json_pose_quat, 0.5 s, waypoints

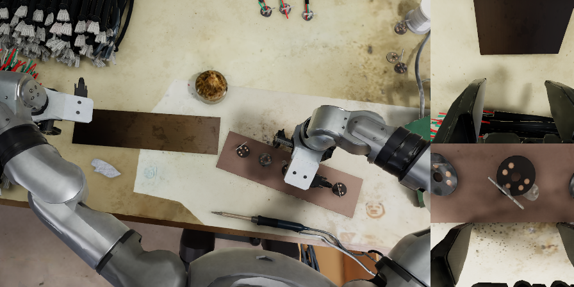R 252 -81 12, -6 1 -100, 23 97 0, 78. L 250 424 45, -1 15 -99, -100 -5 0, 53. Camera 132 68 610, 19 4 -98, 14 -99 -1
{"right": {"position": [0.252, -0.081, 0.012], "rotation": [0.031, -0.113, -0.993, -0.002], "gripper": 0.078}, "left": {"position": [0.250, 0.424, 0.045], "rotation": [0.050, -0.723, 0.687, 0.053], "gripper": 0.053}}

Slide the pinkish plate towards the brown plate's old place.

{"right": {"position": [0.225, -0.073, 0.014], "rotation": [0.026, -0.041, -0.999, 0.000], "gripper": 0.080}, "left": {"position": [0.249, 0.424, 0.045], "rotation": [0.051, -0.723, 0.687, 0.057], "gripper": 0.052}}
